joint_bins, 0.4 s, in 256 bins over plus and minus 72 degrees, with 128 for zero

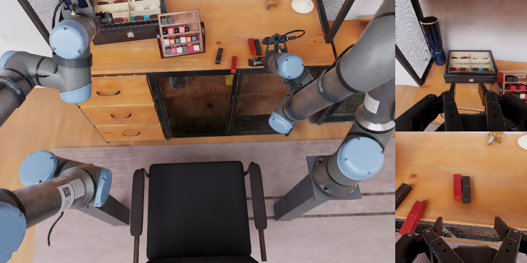R joints -38 -109 -145 16 61 37, 486 -276 49, 66 7 -74, 10 -99 -1, 87. L joints -106 -65 -131 -23 108 -14, 425 302 374, 81 10 -58, 12 -99 0, 40. Camera -280 -5 1078, 40 1 -91, -3 -100 -2

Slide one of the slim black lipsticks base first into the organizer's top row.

134 92 123 193 114 116 106 128 128 128 128 128 128 115
